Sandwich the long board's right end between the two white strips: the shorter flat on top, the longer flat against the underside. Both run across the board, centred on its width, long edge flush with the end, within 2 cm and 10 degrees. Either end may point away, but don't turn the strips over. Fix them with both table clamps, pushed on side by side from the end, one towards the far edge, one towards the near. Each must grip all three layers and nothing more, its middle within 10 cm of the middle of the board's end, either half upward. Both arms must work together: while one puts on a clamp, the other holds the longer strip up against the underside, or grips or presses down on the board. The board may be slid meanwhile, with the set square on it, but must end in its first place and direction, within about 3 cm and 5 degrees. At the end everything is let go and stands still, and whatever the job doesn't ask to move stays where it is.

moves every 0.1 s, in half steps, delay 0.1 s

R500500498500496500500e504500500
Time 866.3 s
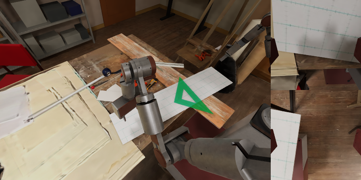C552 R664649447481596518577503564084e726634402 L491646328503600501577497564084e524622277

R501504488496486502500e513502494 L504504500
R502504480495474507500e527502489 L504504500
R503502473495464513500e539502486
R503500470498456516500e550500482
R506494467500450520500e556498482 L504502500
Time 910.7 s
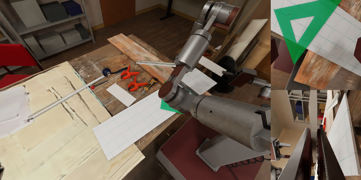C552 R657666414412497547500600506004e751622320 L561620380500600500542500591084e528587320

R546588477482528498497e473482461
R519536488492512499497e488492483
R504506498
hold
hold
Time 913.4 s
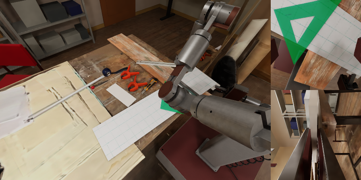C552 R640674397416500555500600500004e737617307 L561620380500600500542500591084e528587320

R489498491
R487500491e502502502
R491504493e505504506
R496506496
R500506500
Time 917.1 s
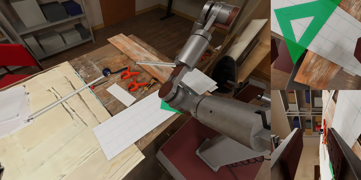C552 R643649387416500555501600501026e747601294 L561620380500600500542500591084e528588320

hold
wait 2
L494504501e496502496
L478520502500504500500e485504490
L458540507498508498500e470504479
L435560509496510496500e456504471
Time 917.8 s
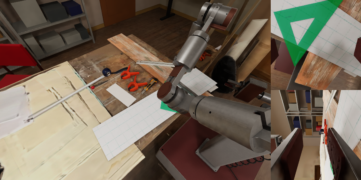C552 R643649387416500555500600501026e747600294 L557624381500600500545500589084e524588317

L412574508496512496500e447506462
L392582502498514496500e438506453
L375588496500514496500e433504445
L360590489500512498500e433500441
L349588481500512500500e437496441
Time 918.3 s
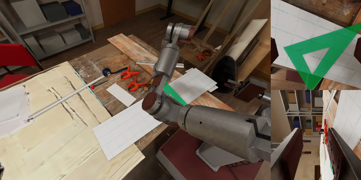C552 R643649387416500555501600501026e747600294 L524648381503600498558500581084e508588304

L346580471502512502500e439494438
L349572465504510504500e445494440
L361560459502508504500e454492445
L381546461502506504500e463490456
L408532468502504504500e472492465
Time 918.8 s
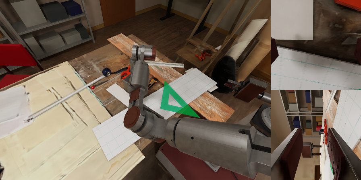C552 R643649387416500555501600501026e747600294 L491663373501600500566500575084e497587293

L445518480e484496480
L479506492e495498492
L496502498
hold
hold
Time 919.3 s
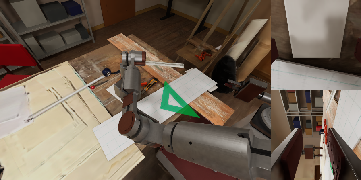C552 R643649387416500555501600501026e747600294 L484665370500600500566500575084e494587288

hold
L502506496502502500500
L503512490504502498500
L501514488504500496500
L501512490504500496500e510532481
L501512492504500498500e512534483
L503514490504498498500
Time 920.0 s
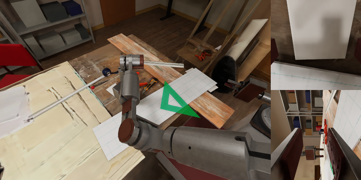C552 R643649387416500555501600501026e747600294 L484668368502600503566496575084e494590285

L501510492
L501508494502500498500
L502508496
L501506494502500498500
L501506494
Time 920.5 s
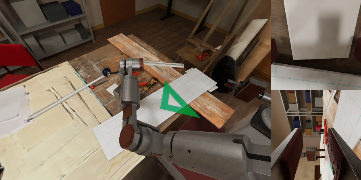C552 R643649387416500555501600501026e747600294 L485670366504600506566493575084e495593282

L500506496502500498500
L500504498
L500504496502500498500
L502504498
hold
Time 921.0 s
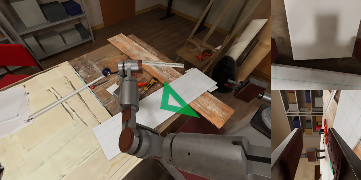C552 R643649387416500555501600501026e747600294 L485671365506600507566491575084e495594280

L502504502
L502504502
L502504502
L500504502
L500504502
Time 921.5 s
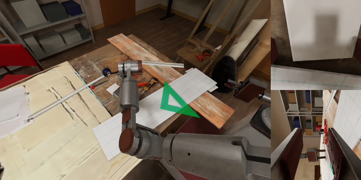C552 R643649387416500555501600501026e747600294 L485672366506600507566491575084e495595280

L502504502
L502504502
L502504502
hold
hold
